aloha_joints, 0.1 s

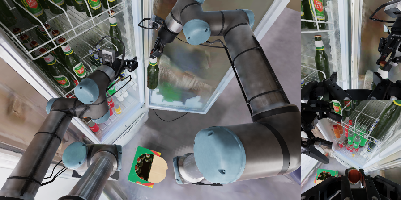R joints 100 -92 85 -90 -66 107, 451 1 1154, 4 42 -91, 100 -9 0, 29. L joints -88 -55 -140 -3 71 -173, 417 122 1167, 90 -29 -31, -31 -95 0, 87. Camera -128 -7 1695, 51 1 -86, 5 -100 2
[-1.529, -0.967, -2.451, -0.059, 1.234, -3.025, 1.00, 1.745, -1.604, 1.490, -1.570, -1.150, 1.863, 0.34]

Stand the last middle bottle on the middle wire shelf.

[-1.529, -0.967, -2.451, -0.059, 1.234, -3.025, 1.00, 1.807, -1.522, 1.233, -1.494, -1.184, 2.092, 0.00]
